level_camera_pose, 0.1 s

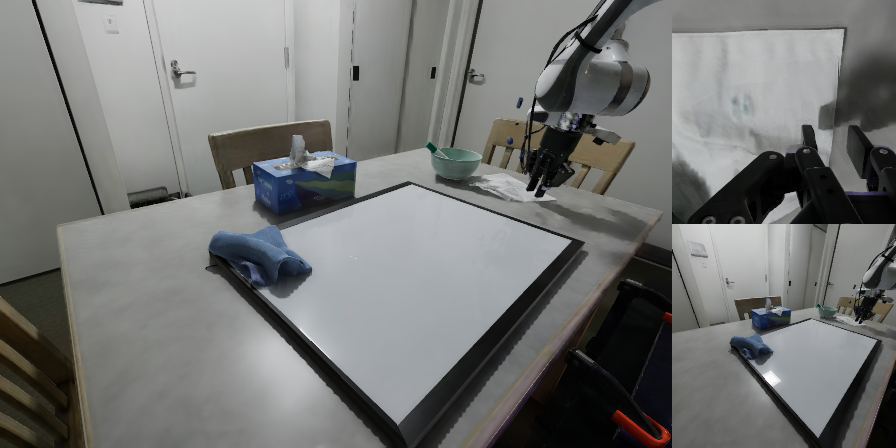R 537 295 800, -3 99 13, 19 14 -97, 30. Camera 327, 2 46 89, 100 -4 0
R634574450497599513519514403030

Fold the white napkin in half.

R634576450497599513519514403030
